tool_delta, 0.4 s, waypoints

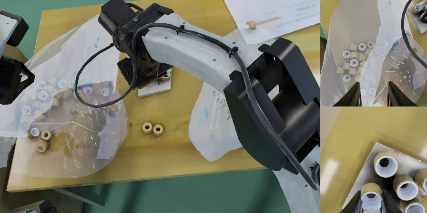R -68 664 347, -10 98 19, 86 -1 52, 21. L -270 491 265, 19 87 45, 93 -1 -38, 29. Camera 700, -5 92 38, 100 5 0

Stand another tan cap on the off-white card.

R503501509500500500490 L500500500500500500499
